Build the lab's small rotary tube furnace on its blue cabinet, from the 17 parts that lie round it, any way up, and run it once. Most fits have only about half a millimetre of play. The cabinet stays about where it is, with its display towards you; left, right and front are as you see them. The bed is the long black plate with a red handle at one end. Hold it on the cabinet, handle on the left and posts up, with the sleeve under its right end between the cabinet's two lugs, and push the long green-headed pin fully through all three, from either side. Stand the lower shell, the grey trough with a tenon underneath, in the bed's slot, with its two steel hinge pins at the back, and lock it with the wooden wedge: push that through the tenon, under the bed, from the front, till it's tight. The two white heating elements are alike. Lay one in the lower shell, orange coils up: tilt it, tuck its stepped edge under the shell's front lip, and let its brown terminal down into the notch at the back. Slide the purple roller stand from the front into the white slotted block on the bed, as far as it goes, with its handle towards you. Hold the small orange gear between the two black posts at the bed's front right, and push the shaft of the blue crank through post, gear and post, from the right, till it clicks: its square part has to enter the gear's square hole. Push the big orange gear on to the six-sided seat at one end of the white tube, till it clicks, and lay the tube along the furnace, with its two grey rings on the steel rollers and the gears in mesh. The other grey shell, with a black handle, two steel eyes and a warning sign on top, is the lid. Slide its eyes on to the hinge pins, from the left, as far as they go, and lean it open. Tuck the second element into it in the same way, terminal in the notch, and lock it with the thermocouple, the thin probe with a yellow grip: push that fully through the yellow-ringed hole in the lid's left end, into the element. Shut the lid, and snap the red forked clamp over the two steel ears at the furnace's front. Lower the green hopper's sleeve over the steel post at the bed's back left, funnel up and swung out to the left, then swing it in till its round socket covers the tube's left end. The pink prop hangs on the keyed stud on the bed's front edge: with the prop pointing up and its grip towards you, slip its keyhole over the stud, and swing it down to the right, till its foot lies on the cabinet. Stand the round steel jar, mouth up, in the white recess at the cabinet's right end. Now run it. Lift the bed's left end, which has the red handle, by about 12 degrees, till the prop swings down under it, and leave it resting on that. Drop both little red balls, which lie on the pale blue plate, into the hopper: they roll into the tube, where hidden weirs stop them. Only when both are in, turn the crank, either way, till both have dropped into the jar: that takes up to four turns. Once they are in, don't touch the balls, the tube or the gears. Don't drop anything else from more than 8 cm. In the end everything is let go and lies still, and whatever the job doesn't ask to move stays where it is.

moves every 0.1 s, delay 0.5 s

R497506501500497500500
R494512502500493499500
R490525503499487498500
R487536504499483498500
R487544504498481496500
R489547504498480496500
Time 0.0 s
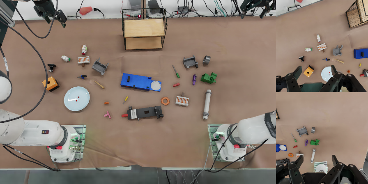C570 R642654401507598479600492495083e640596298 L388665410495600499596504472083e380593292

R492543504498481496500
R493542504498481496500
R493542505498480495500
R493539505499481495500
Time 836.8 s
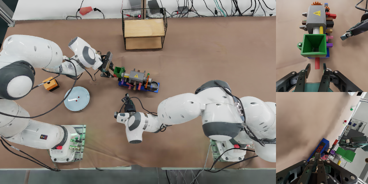C570 R477750335481540590448418525000e569633282 L454741371547587487476499403038e392600305

R525482489 L498499500
R523483490500501503500 L498499500
R521485490501501503500
R521485490501501503500
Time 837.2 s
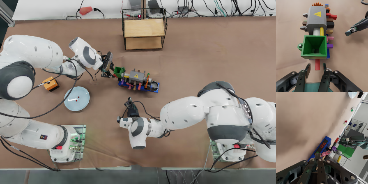C570 R482748329481540590446419525000e571630279 L455741371548587488477499403038e392600304

R520485490501501503500
R520485490500501503500
R518485492500501503500
R516486494500501503500
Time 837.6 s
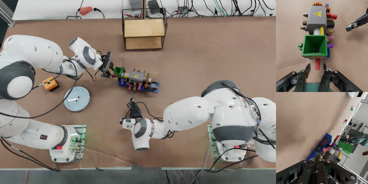C570 R486746327481540589446419525000e573626278 L455741371547587488477499403038e392600304

R514486495500501503500
R512488496500501503500
R512488496500501503500
R511490496
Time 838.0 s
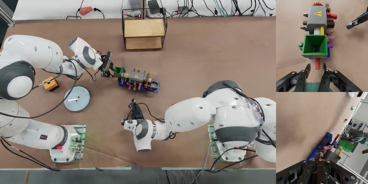C570 R489746326481540590446419525000e574625278 L455741372547587488477499403038e392600304

R509492497
R505496498 L499500498
R502499499 L499500498
L499500498
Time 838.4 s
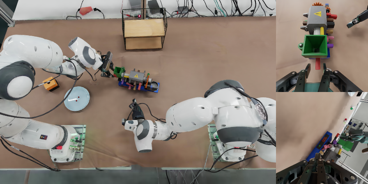C570 R490745325481540590447419525000e575623277 L455741372548587488477500403038e392600304

R498503501 L500500498
R498503501 L500500498
R497503501
R497503501
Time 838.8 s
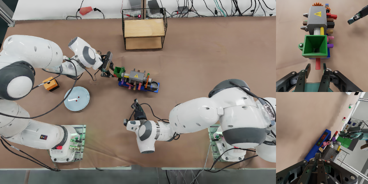C570 R493742324480540590449418525000e577620276 L455741372548587488476500403038e392600304

R497503501
R497503501 L499500499500501501505
R497503501
R497503501
R497503501
R498503501
R498503501
R499502501
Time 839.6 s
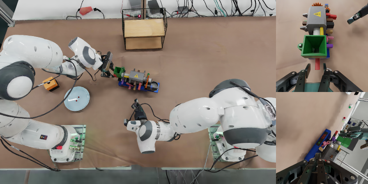C570 R493742324480540590449418525000e577620276 L455741371548587488476499403040e392600304

hold
hold
hold
hold
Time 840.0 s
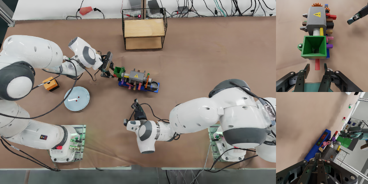C570 R493742324480540590449418525000e577620276 L455741371547587488476500403043e392600304

L503504500
L505508499
L507511499
L508515499
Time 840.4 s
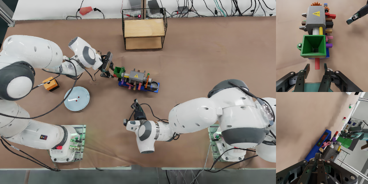C570 R492743324481540590449418525000e576621277 L454741371547587488475500403043e392600304

L509518501
L510520502
L510519504
L511518505500497499500
L512517506501497498500
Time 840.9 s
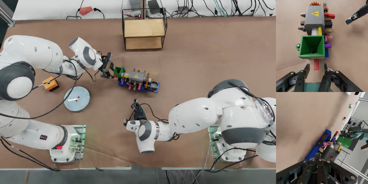C570 R492743324481540590449418525000e576621277 L455741370547588487474499403043e393600304

L512514508501497498500
L513513509501497498500
L513512509501498498500
L513512509501498498500
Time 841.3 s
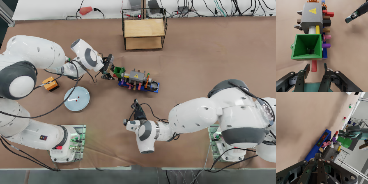C570 R492743324481540590449418525000e576621277 L455744368545588486474498404043e393601305

L514512509501498498500
L513512509501498498500
L513511509501498498500
L512510510501497498500
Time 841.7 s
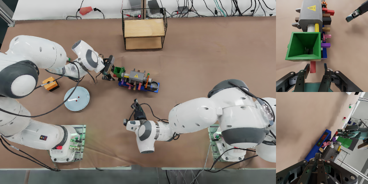C570 R492743324481540590449418525000e576621277 L456746368545588485474497403043e394601307

L512509510501497498500
L512509510501497497500
L512508510501497497500
L510508509501498498500
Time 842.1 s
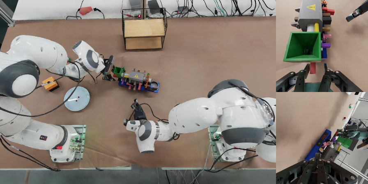C570 R492743324481540590449418525000e576621277 L456747368545588485474497404043e394602307

L506506507
L502503505
L500500503
L498498501
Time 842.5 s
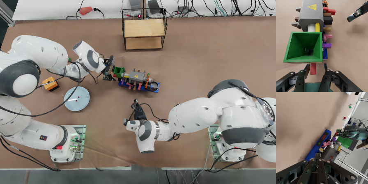C570 R492743324481540590449418525000e576621277 L457747368546588486475497403043e395602308

L498497499
L498497498
L499497498
L499497497
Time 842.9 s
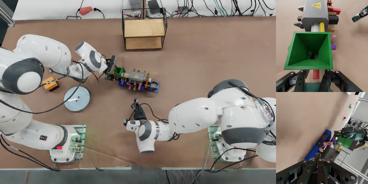C570 R492743324481540590449418525000e576621277 L460750370547587487477498403043e396604311

L499497497
L498497498
L498497498
L498497498
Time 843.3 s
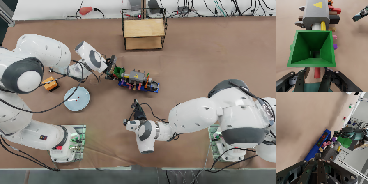C570 R492742324481540590449418525000e576621277 L459750371547587487477499403043e395605311

L498498498
L498499497
L498499496
L498500496
L498500497
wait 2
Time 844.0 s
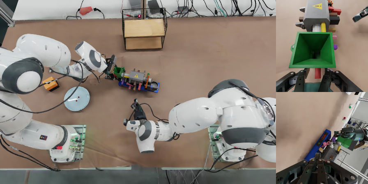C570 R492742324481540590449418525000e576621277 L460749371547587488476499403043e395604311

hold
hold
hold
L501500501500500500460
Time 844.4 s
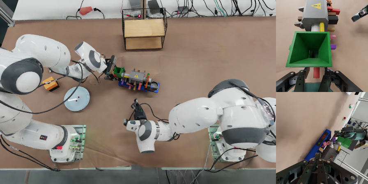C570 R492742324481540590449418525000e576620277 L459749370547587487476499403043e395604310

L501500501500500500460
L501500501500500500460
L501500501500500500474
L501500501500500500484
L501500501500500500483
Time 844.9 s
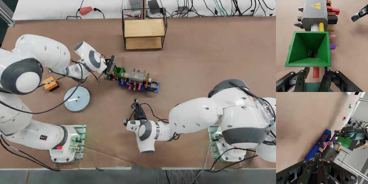C570 R493742324481540590449418525000e576620277 L459749370547587487476499403042e395604310

L501500501500500500483
hold
hold
hold
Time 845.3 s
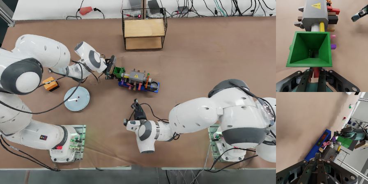C570 R492742324481540590449418525000e576620277 L459749370547587487476499403017e395604310

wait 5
L501499501
L501497500500500501490
L500495500501500503490
L500492500501500504490
L500489500501500506490
L500486500502500507490
L500485499502500508490
L500484498502500508490
L501484497502499508490
L501484497502499508490
L501483497502499508490
L501483497502499507490
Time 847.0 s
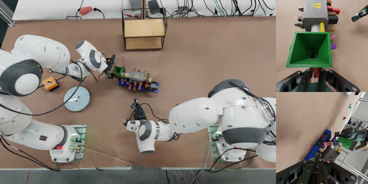C570 R492742324481540590449418525000e576620277 L459747370543589488476498403017e396603308

L502484497502499507490
L502484496502499507490
L502486497501499506490
L502487497501499505490
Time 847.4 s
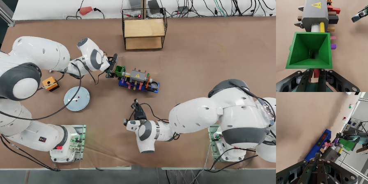C570 R492742324481540590449418525000e576620277 L459744370537592489476498403017e396601305

L501490497501499503490
L501492497
L501493498
L501494498
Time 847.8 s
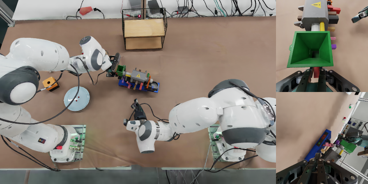C570 R492742324481540590449418525000e576620277 L460741370531595491476498403017e397600302

L501494498
L501494498
L501495498
L500496499
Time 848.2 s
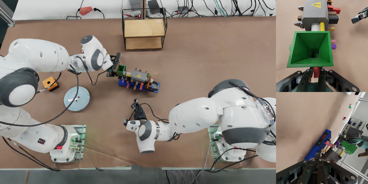C570 R492742324481540590449418525000e576620277 L460739370529595491476498403017e397599301

L500498499
hold
hold
hold
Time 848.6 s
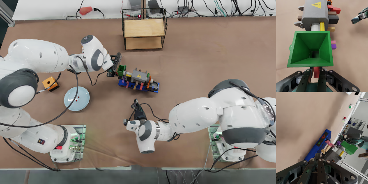C570 R492742324481540590449418525000e576620277 L460738370528596492477498403017e397599300

hold
hold
hold
hold
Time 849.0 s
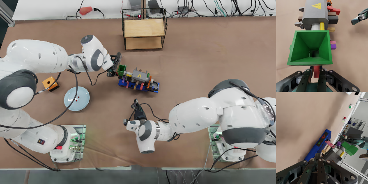C570 R492742324481540590449418525000e576620277 L460737370528596492477499403017e397598299

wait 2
L499502500
L499503500
L498505500499501498490
L498506500
L498507500499501497490
L498508500499501497490
L498508500499501496490
L498509501499501496490
L498509502499501496490
L499508502500501497490
L499507502
L499506502
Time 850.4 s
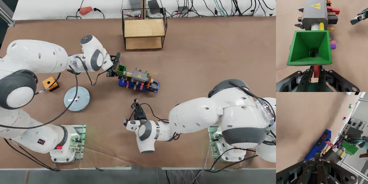C570 R492742324481540590449418525000e576620277 L460738369529595492477498403017e397598299

L499506502
L499506502
L499506502
L499504502
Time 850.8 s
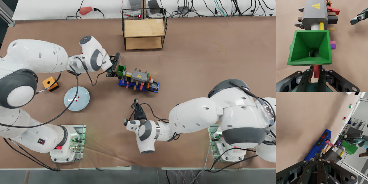C570 R492742324481540590449418525000e576620277 L460739369530595491478498403017e397599300

L499504501
L499504501
L499504501
L499504501
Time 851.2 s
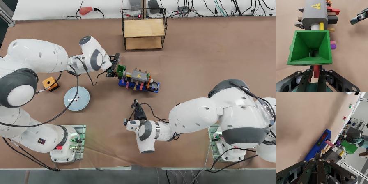C570 R492742324481540590449418525000e576620277 L460739369531594491477498403017e397599300

L499504501
L499504500
L499504500
L499503500
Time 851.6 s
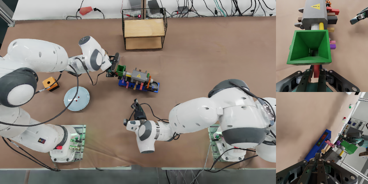C570 R492742324481540590449418525000e576620277 L460739369532594491476499403017e396599300

L499503500
L499503500
L499503500500500500526
L499502500499500500526
L499502500499500500526
L500499501500499500516
L503494503500499500505
L504490503
L504490503
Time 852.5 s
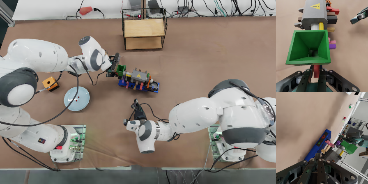C570 R492742324481540590449418525000e576620277 L460740369532594491476499403021e396599301

L504490502
L503492500
L502494498
L501496497
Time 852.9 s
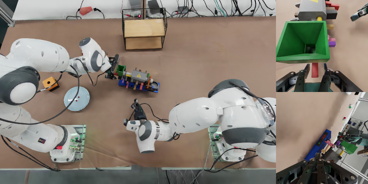C570 R492742324481540590449418525000e576620277 L458742369531594490476498403042e397600302

L500498497
L499500498
L499501499
L498502500
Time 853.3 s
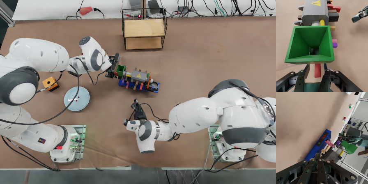C570 R492742324481540590449418525000e576620277 L459741370532594491476499403042e397599302

L498502500
L498502500
L498502500
hold
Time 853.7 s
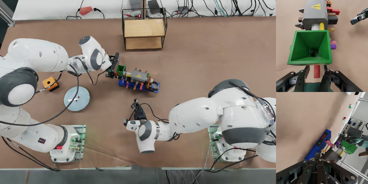C570 R492742324481540590449418525000e576620277 L460739370532594491477498403042e396599301

hold
hold
hold
L497494500
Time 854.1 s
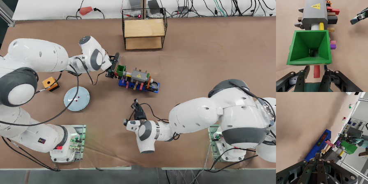C570 R492742324481540590449418525000e576620277 L460739370532594490476498403042e396599301

L495486501
L492479502
L492472502
L490465503500498500500
L488463502499496501500
L479463502496490503500
L472465502494486506500
L462471500492482508500
L456476498491481509500
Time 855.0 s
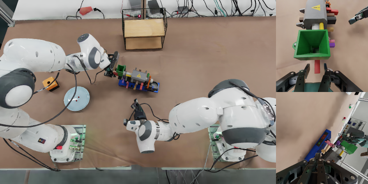C570 R492742324481540590449418525000e576620277 L458736370531594490476497403042e395598298

L465484497494485506500
L464490494494485506500
L462494489494483507500
L467496489495486507500
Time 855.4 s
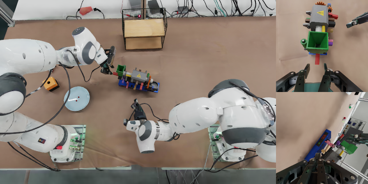C570 R492742324481540590449418525000e576620277 L452726371528595488486492401042e391595293

L464497486495485507490
L461497483495484508490
L467497485496486507491
L464498483496485508500
